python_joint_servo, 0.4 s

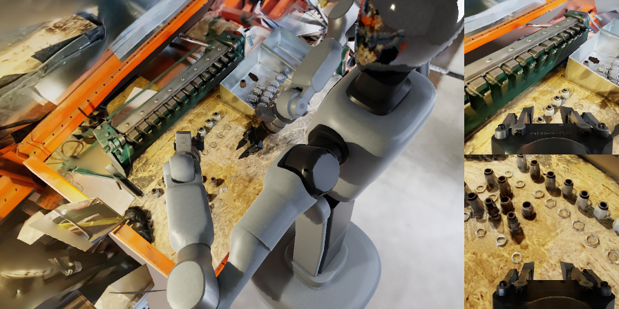R joints -2 57 -82 119 87 -25 43, 325 67 82, 34 48 -81, 81 -58 0, 39. L joints 110 -9 -47 -124 -62 19 11, 428 190 240, 57 -59 -58, -72 -69 0, 40. Camera -148 619 1277, 35 -38 -86, -74 -67 0
right.servo_j([-0.035, 1.003, -1.437, 2.072, 1.517, -0.429, 0.744])
right.gripper.move(0.039)
left.servo_j([1.915, -0.162, -0.823, -2.161, -1.090, 0.335, 0.200])
left.gripper.move(0.040)

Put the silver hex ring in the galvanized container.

right.servo_j([-0.034, 1.092, -1.493, 2.036, 1.523, -0.402, 0.757])
right.gripper.move(0.038)
